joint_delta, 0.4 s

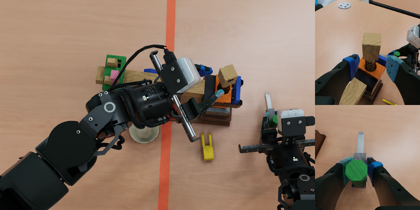R joints -7 20 -10 59 18 9 13, 290 -222 38, 86 11 -50, 13 -99 0, 15. L joints -19 -20 47 83 -24 -23 9, 303 -82 193, 41 -86 -30, -90 -43 2, 35. Camera 44 4 914, 29 1 -96, 3 -100 0

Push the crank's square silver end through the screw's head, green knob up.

R421536521674523490408485 L486511502445511499449465
